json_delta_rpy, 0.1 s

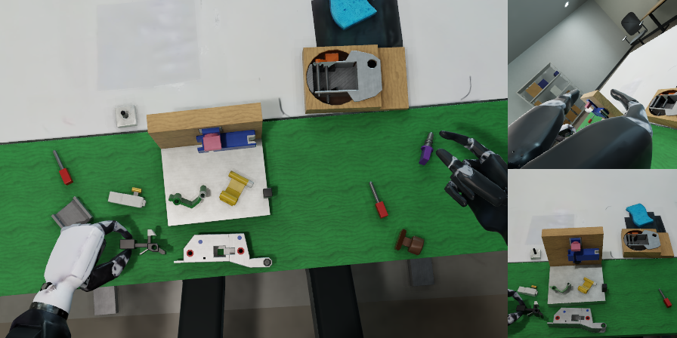R 453 -251 236, 56 82 12, 62 -32 -72, 39, tips 6 92 173, 8 150 188, -6 94 121, -25 98 124, -43 98 120. L 347 221 54, 3 -70 -71, 100 -1 6, 15, tips 4 119 162, 5 160 167, 14 113 108, 34 116 106, 51 119 104. Camera 306 23 1218, 13 -1 -99, -5 -100 0

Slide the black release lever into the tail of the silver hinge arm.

{"right": {"grip": 0.48}, "left": {"position": {"x": -2.4, "y": -0.9, "z": 0.4}, "rotation": {"roll": -0.2, "pitch": 0.1, "yaw": 0.1}, "grip": 0.00}}
